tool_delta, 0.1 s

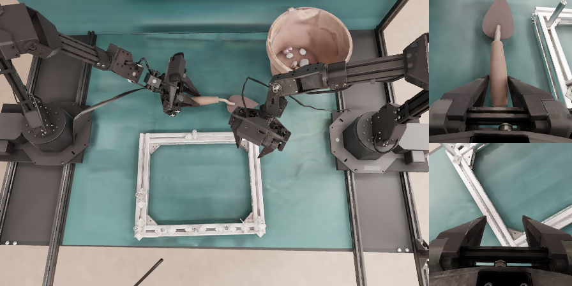R 104 771 231, -22 85 -48, -86 6 50, 55. L -42 852 418, 82 57 -12, -7 -11 -99, 27. Camera 895, 1 95 31, 100 -1 0

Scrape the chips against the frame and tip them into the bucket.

R486528482490501518501 L481504509497499498519
